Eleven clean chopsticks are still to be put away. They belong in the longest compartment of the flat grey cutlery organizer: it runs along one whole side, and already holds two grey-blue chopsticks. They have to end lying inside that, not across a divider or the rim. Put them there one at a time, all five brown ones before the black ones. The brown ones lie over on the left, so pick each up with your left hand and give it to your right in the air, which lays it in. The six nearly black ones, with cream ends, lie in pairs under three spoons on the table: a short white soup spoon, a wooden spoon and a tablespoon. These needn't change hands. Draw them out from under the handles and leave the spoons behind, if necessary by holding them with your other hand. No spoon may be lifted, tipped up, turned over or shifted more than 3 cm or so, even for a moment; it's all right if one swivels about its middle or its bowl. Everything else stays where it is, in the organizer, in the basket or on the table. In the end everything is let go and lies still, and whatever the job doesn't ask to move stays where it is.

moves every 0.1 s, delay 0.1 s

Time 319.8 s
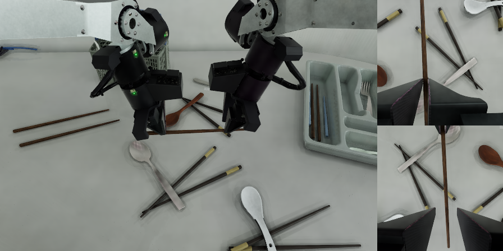C546 R519592337473596500497499600032 L486592336526597499498500400005

R499510498 L503499500
R499507498499500500468 L502498500
R499504498499500500468 L502498500
R499503498499499500482 L502499500
R499502498
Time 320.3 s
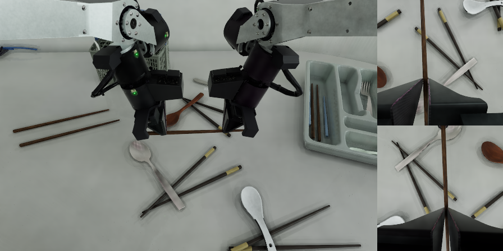C546 R519594337473596500497499600004 L486592336526597499497500400005

R499502499
R499502499
R499502499
R499502499
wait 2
L500499501501500500521
L500499501501500500521
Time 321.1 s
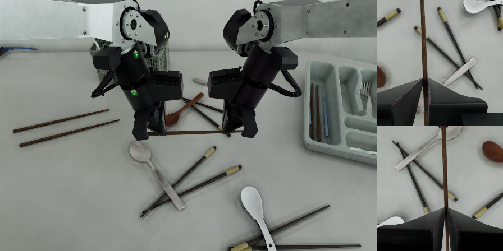C546 R519594337473596499497500600004 L486593336526597499497500400009

L500499500500500500516
R501498501
R501498501
R501498500
hold
R512497500501501500497 L490491500
R524496501 L481482501
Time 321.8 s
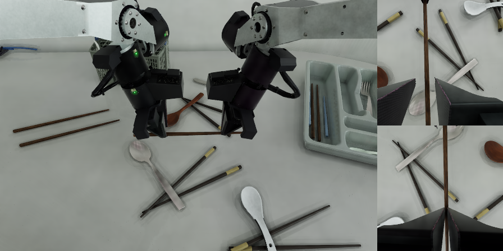C546 R519595337473596498496501600004 L486592336526596498497499400025

R546495503500510500497 L457487507501495500500
R559495504500518500497 L439496513502491500500
R560496506500529500497 L426510513500488500500
R554497507501536500497 L425517512499488500500
R549499509501537499497 L425520512499488500500
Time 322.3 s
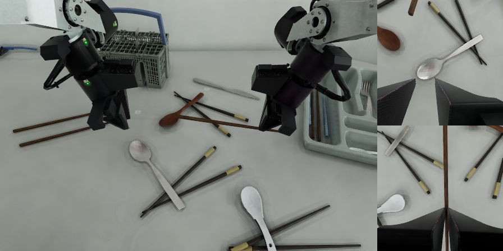C546 R543593339474596508532501595004 L459591341526597503508501400025

R547499510500537499497 L426520512499488500500
R544499512500537499497 L426520512499488500500
R542499514501537499497 L426522512499488500500
R539499517501537499497 L427523512499488499500
R538499519501537499497 L428522513499488499500
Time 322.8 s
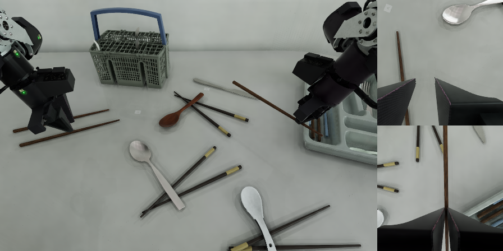C546 R564593345485597521584502554004 L425600347525597508526501404025

R536499523501537499497 L443517511499490500500
R536500526501537499497 L457514508499493500500
R535501530501537500497 L479508504
R534501532500536500497 L492505501
R529509528499529499497 L499502500
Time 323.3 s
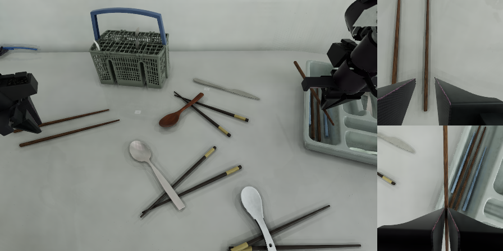C546 R581592357501596527600502490004 L407605351524597510536501407025

R523517524500523499497
R513531513499513499497
R506541506499505499497
R502541500
R502538497
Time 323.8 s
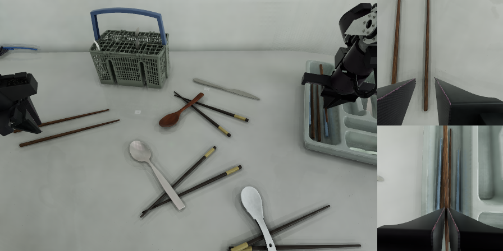C546 R587604364507596527595502470004 L407605351524597510536500407025

R502523497
R501510498
R502503499
hold
hold
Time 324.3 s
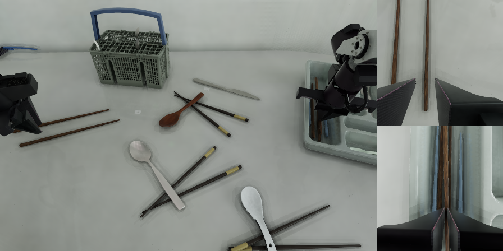C546 R587610363507596526595501470004 L407605351524597510536500407025

hold
hold
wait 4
R500500500500500500514 L499508500
R500500500500500500511 L499516501500501500500
R500500500500500500508 L499524500
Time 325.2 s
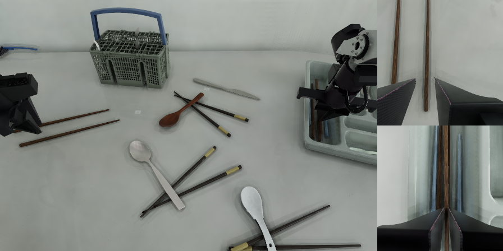C546 R587610363507596526595501470015 L407606352524597510535501406025

L500529498499501499500
R500491500 L501525497
R500483500 L500519497
R498466500500499500500 L500510499499500500474
R497452502501498500500 L500506499500500500474
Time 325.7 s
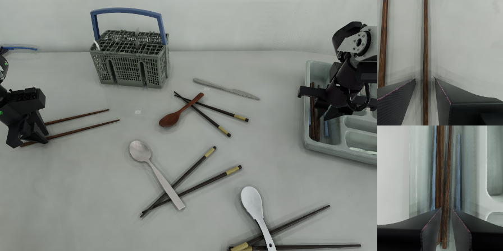C546 R587606362507597524595500470015 L407615352525596510534501406013

R488456500503490500518 L500506499499500500487
R478466496503482501518 L500506498499500500495
R466481488500474501510 L498495497499500500495
R460489484499470501500 L496484496499500500495
R458492482499469501500 L498470495
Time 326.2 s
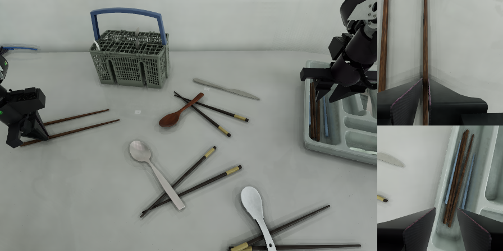C546 R577592360499596527600500502032 L407614350526596507534498406005

R459491482500469501500 L499459496502501501495
R459490483500469500500 L523464496503504501495
R459491482500469500500 L545475494503507501495
R458491482500469501500 L564484490501509500495
R459491482499469501500 L568487488500509500495
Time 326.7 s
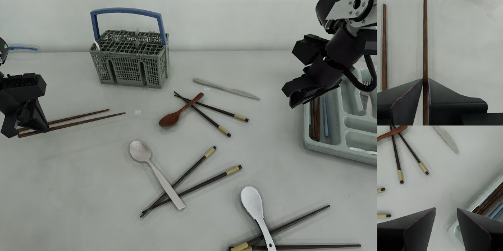C546 R558588352486596523585500553032 L420603347526596506527499404005

R459491483499469501500 L567486488501509500495
R459491483500469501500 L567485489502509500495
R459490484501469501500 L568486489501509500495
R459489483500469500500 L568486489501509500495
R458489484500469500500 L568487489501509500495
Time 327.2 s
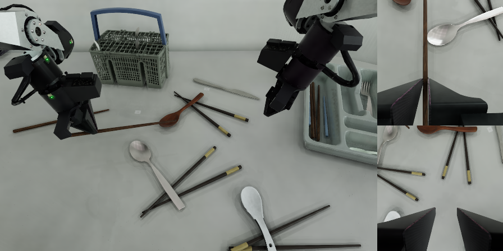C546 R539584344477597512545500589032 L452598342527596502513498401005

R458491485500468501500 L568485489502510500495
R462495485499471501500 L567485490502509500495
R465497486499475501500 L565487490501509500495
R473511491499483500500 L551491492501507500495
R479525494499490500500 L537494495501505500495
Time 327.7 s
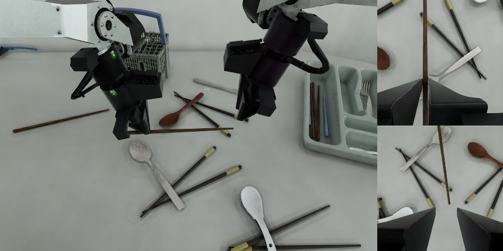C546 R522582338474596502502499600032 L483593337527596500499500400005

R487531496499495500500 L518496498
R492531496498497500500 L507498500
R496521497 L501498500
R497515497 L500498500
R498508498499499500468 L500497501
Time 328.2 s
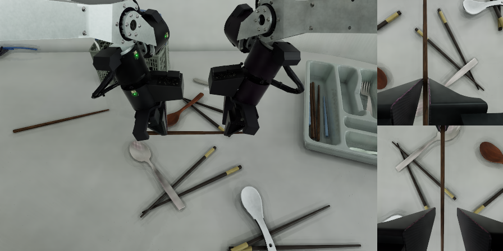C546 R519593337474597500498499600032 L487593336527596499496500400005

R498503498499499500468 L500497501
R497501498500499500482 L500498501
R498501498
R497501498
R498500498
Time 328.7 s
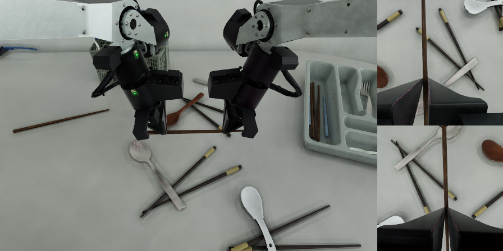C546 R519594337474597500498500600004 L487592336526597500497500400005

R498500499
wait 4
L500500500500500500521
L500500500500500500521
L500500500500500500515
hold
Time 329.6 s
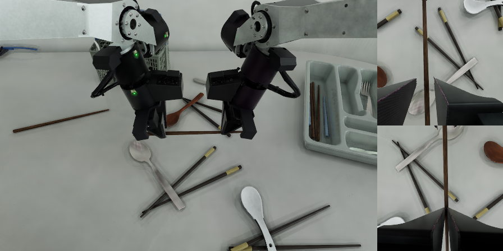C546 R518594337474597499497500600004 L486592336526597499497500400024

hold
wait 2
R513499500 L491491501
R525498500500501500497 L482482501
R545496502499510500497 L459485509500496500500
R558494503500518500497 L441494517501493500500
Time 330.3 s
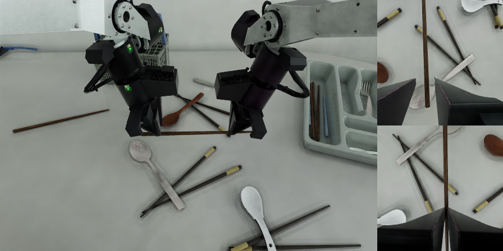C546 R527594337474597499500501600004 L481588337526596500497501400024

R560495506501528500497 L429507520500491500500
R555497507501536500497 L427515519499490500500
R550498508500538500497 L427518519499490500500
R548499509500537500497 L428518520499490500500
R545498512501537499497 L428520519498490500500
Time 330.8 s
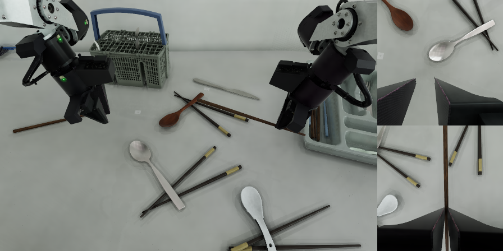C546 R553593341477596514555502583004 L447592347526596505511502401024

R543498513501538499497 L428520520498490500500
R540498516501537499497 L428520521498490500500
R539499519501537499497 L428520521498490500500
R537499522500537499497 L429521521499491500500
R536500525500537499497 L430521521499491500500
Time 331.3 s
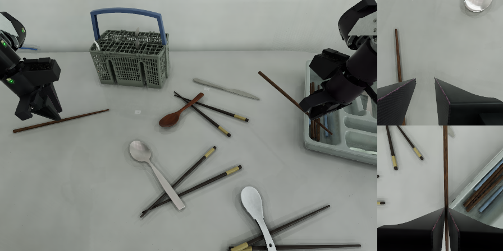C546 R572592349491596525595501530004 L414600358525597508526502403024

R535500529500537499497 L445518516498492499500
R534501530500536500497 L459515511499494499500
R529508528500530500497 L479510505
R525516524500524499497 L493505502
R514530514499513499497 L500502499
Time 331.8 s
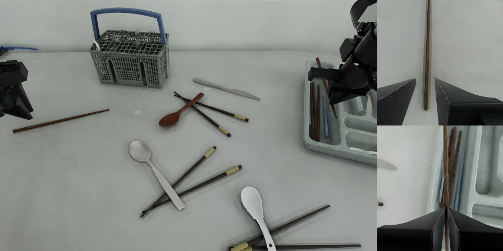C546 R587594361505596527597502474004 L396604363525596510534501406024

R506540506499505499497
R502540500
R501538496
R501522497
R501509498
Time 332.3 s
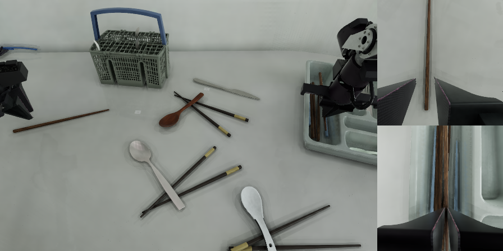C546 R588609363507596526596501470004 L396604363525596510534501406024

R501502500
hold
hold
R501499501501501500514 L500509500499501500500
R500499500500500500511 L500517500
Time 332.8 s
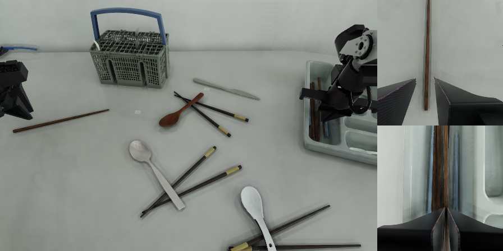C546 R588610363507596526595501470007 L397605363525596510533501406024

R500500500500500500508 L501525500499501500500
L501528500
R500492500 L501523499
R500483499 L501518499
R499466500 L501510500500501500475
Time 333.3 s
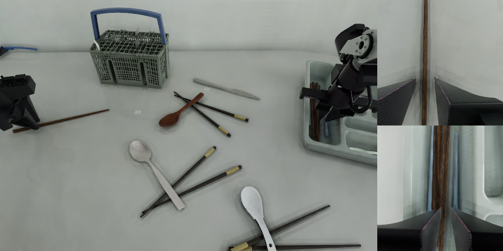C546 R588608362507597525595501470015 L397615363525596509533500406025

R498453501501498500500 L500506501500501501475
R488458499502490500518 L500506500500501501487
R478468496503482500518 L500506499499500500495
R465482489501474501510 L498493498499500500495
R460489484499470501500 L495480497499500500495
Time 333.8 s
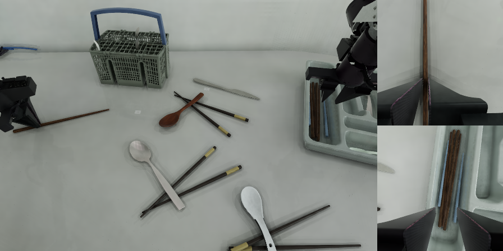C546 R582592361502596528600501492032 L397614363526596509532500405005

R458492482499469500500 L501468495500501501495
R459492482500469500500 L507460495502502501495
R458491482500469501500 L532466489503504501495
R459491483499470501500 L556476485502507501495
R459491483500470500500 L573484480500508501495
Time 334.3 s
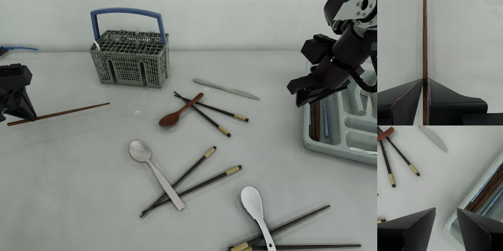C546 R562588353488596524590500544032 L407604358526596506527499404005

R459492483500469500500 L574485479501508501495
R458491483500469501500 L571484479502508501495
R459492483499469501500 L571484479501508500495
R459491484500469501500 L571484480501509500495
R459491485500469501500 L572485481502509501495
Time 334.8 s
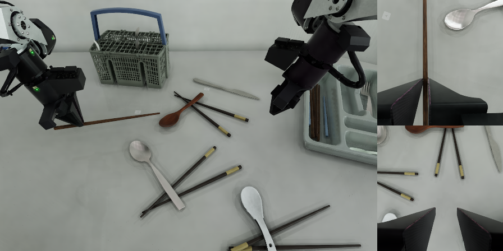C546 R543585345478596514553500584032 L442599348527596502514498401005

R459491484500469500500 L572485481502508501495
R459493484499469500500 L573486481502508500495
R461495485499472501500 L571486481502509500495
R465498488499475501500 L570487482502509500495
R473512492499483500500 L556488487502507500495
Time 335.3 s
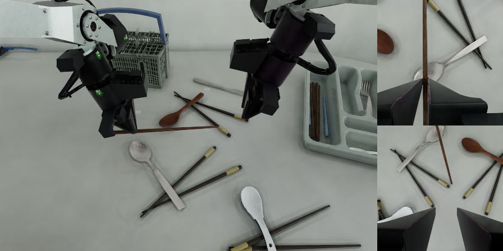C546 R525581338474596502506500600032 L476594339527596500501499400005

R479526495499490500500 L542491491501505500495
R488531496499495500500 L520496496
R493531496 L507497500
R497522497 L500498502
R498516497 L499497502
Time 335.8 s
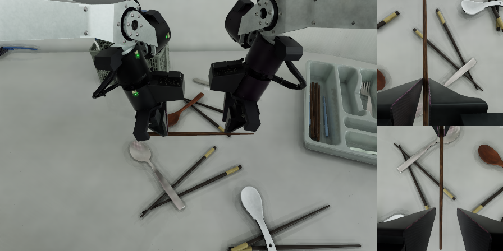C546 R519592337474596500497499600032 L487593336527596498496499400005

R499509498499500500468 L499497502
R499504498499500500468 L499497502
R498502499500499500482 L500498502
hold
R499501499
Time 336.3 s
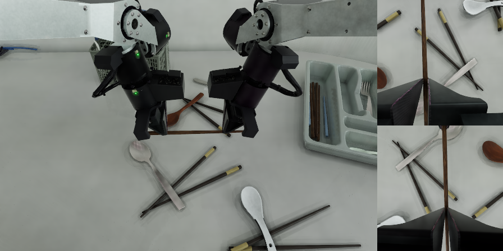C546 R519594337474596499497500600004 L487592336526597499497500400005

R498501499
hold
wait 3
L500499500501500500521
L500499500500500500521
L500500500500500500516
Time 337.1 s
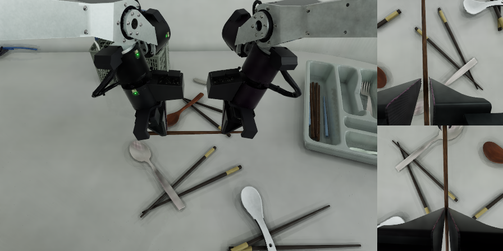C546 R518594337474596499497500600004 L487592336526597499497500400023

hold
hold
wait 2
R513499500 L493492500
R524498500499501500497 L487483502500499499500
R545496502500510500497 L490486514501491497500
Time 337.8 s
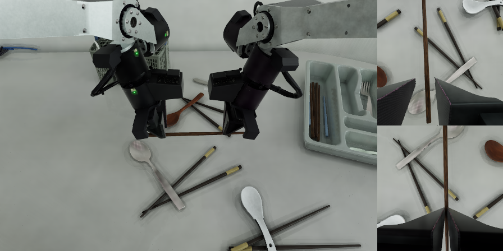C546 R522595337474597499496500600004 L485591336526597498497499400025

R557493504500518501497 L497492526502484495500
R559494506501528501497 L508507540502476493500
R554496508501535500497 L514521550502471492500
R547497509501537500497 L517529556503468492500
R545498510500537500497 L518532557503467492500
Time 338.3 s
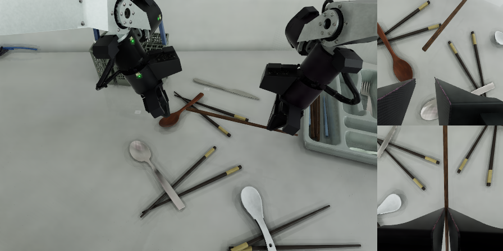C546 R548593340476596511544501590004 L489592355535592516540500409025

R543497512501537500497 L516530553504469494500
R541498514501537499497 L515527548504472495500
R538497517501537499497 L513521534504481496500
R536498519501537500497 L511516524503488498500
R535498524501536500497 L505509512501494500500
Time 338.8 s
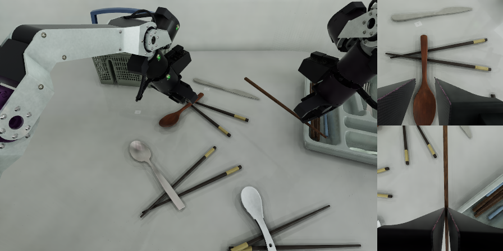C546 R567593347487596523590501543004 L494602375532588536575500434025

R535499526500536499497 L503504505
R534500529500536499497
R533500531500536500497
R527507529500530500497
R523514526500524499497
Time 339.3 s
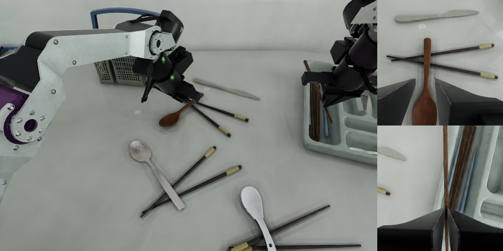C546 R582592360503596527598502481004 L495603376532587537576500435025

R513529514499513499497
R506539506499505500497
R502540499
R502536497
R502521498
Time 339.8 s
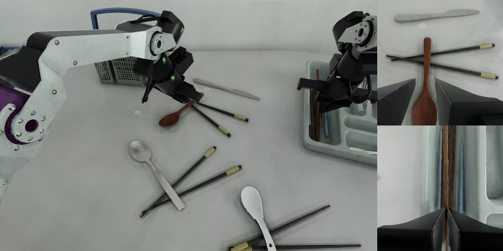C546 R585607364507596526595502470004 L495603376531587537576501435025

R501508499
hold
hold
hold
R501499500501500500514
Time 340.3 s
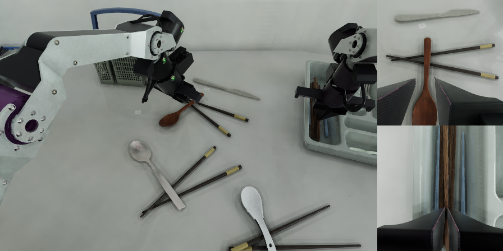C546 R585610363507597525595501470004 L495603376531587537576501435025

R501499500501500499511
R501499500500500500508
hold
hold
hold
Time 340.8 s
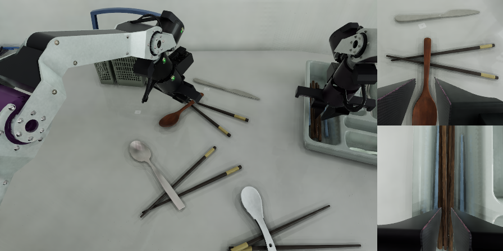C546 R586609364507596526595501470015 L495603376531587537576501435025

R500489499
R500477499
R498461498501496500512
R496451496502492500512
R488466484501480500507
R482486473501471500500
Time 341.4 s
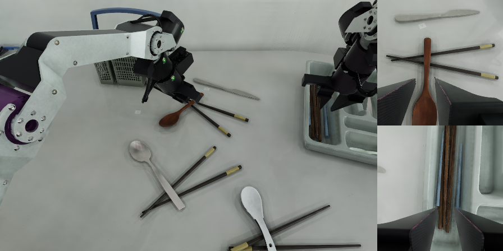C546 R584595361504596526599500484026 L495603376531587537576501435025

R478502461498466501500
R476507456497464501500
R477506457498464500500
R477505458498464500500
R476505458498464499500
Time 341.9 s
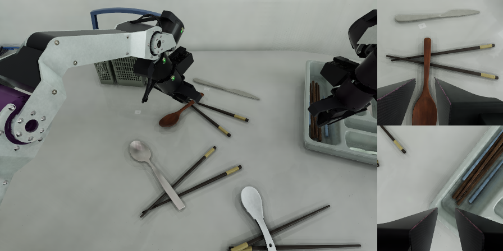C546 R574597342489597520589500546026 L495603376531587537576501435025

R476506458498464499500
R476505458498463499500
R476506458498463499500
R476506457499463499500
R476506456499463499500
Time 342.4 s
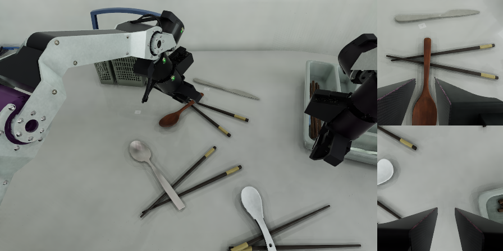C546 R563600323483598508541499591026 L495603376531587537576501435025

R477505457499463499500
R477505457499463498500
R478506459499465498500
R479506460499466498500
R485504470500474498500
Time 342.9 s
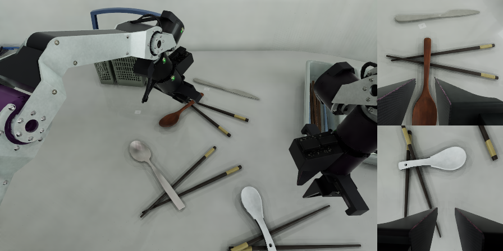C546 R552603303485599497479500598026 L495603376531587537576501435025

R490503478500482499500
R496501489500491499500
R498500495500497500500
hold
hold
